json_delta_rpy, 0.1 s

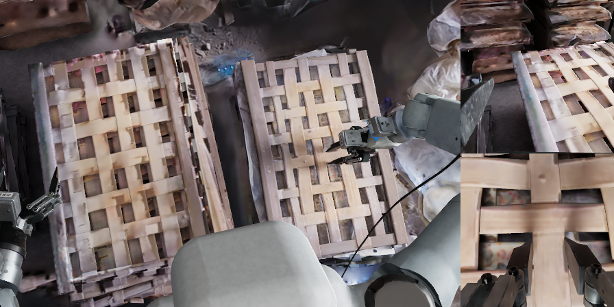R 420 -327 196, 10 57 -82, 100 -5 9, 30. L 417 333 540, 94 -25 -24, -26 -97 0, 101. Camera -21 34 1588, 34 -7 -94, -21 -98 0

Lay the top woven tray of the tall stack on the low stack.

{"right": {"position": {"x": -0.3, "y": -0.4, "z": -1.2}, "grip": 0.43}}
